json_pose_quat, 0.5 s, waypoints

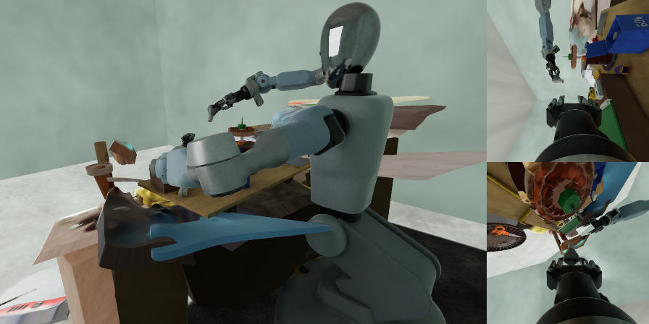R 619 35 922, 33 87 -36, -73 48 49, 49. L 540 216 818, 60 -80 9, 3 -9 -100, 43. Camera -327 901 1052, 63 -72 -29, -75 -66 -1
{"right": {"position": [0.619, 0.035, 0.922], "rotation": [0.358, -0.264, 0.782, 0.435], "gripper": 0.049}, "left": {"position": [0.540, 0.216, 0.818], "rotation": [0.223, -0.224, 0.638, -0.702], "gripper": 0.043}}

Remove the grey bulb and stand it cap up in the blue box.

{"right": {"position": [0.625, -0.002, 0.957], "rotation": [0.345, -0.170, 0.720, 0.577], "gripper": 0.005}, "left": {"position": [0.569, 0.121, 0.897], "rotation": [0.147, -0.198, 0.603, -0.759]}}
